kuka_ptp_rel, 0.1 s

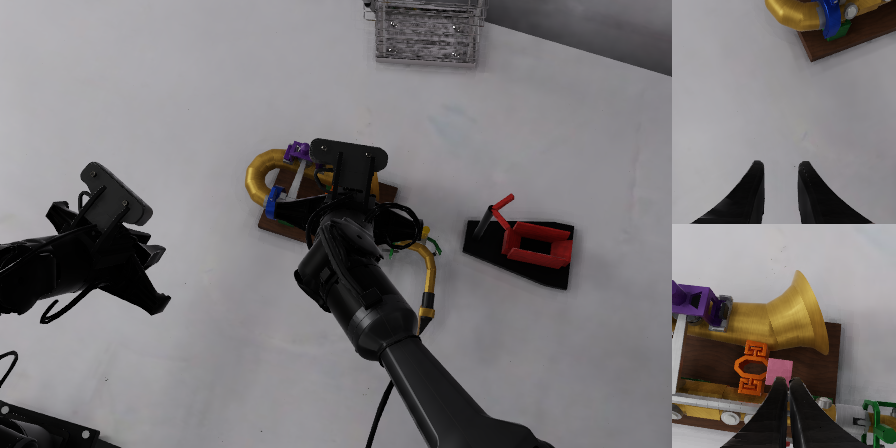R joints 47 120 -89 -35 38 63, 395 44 110, 58 12 -81, 18 -98 -2, 0. L joints -6 66 -29 -23 29 35, 255 242 135, 49 -20 -85, -37 -93 0, 18. Camera 91 -45 899, 32 12 -94, 34 -94 0

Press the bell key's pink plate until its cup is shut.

R: PTP_REL {A1 -0.54, A2 1.15, A3 -1.47, A4 0.43, A5 0.07, A6 -1.00}
L: GRIP(17.3)
